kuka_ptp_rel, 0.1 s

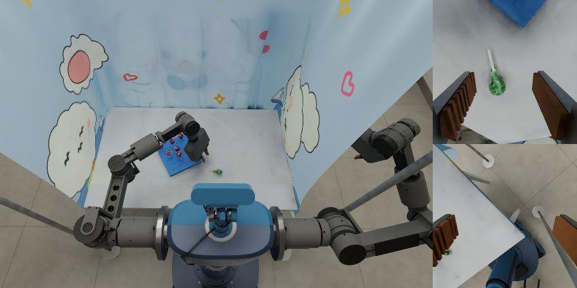R joints 54 19 -100 -70 -121 -100, 300 -494 382, 30 1 -95, -67 -71 -22, 68. L joints -3 93 -50 -108 82 -118, 415 62 89, -12 -30 -95, 91 -42 2, 41. Camera -174 26 1229, 50 -2 -86, 0 -100 2

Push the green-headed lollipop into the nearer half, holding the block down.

L: PTP_REL {A1 0.42, A2 2.53, A3 0.29, A4 1.05, A5 -0.33, A6 -2.86}
L: GRIP(41.5)
